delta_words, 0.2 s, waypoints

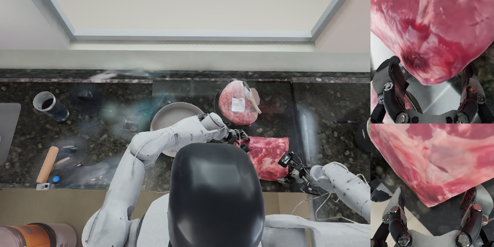R 456 1137 172, -43 88 21, 67 15 72, 96. L 258 1126 311, 66 74 -12, -68 52 -52, 93. Camera 1164, -1 94 35, 100 1 0

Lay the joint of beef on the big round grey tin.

R left 6 up 2 away 4 tipaway 0 close 4 L right 2 near 4 tipaway 0 close 5
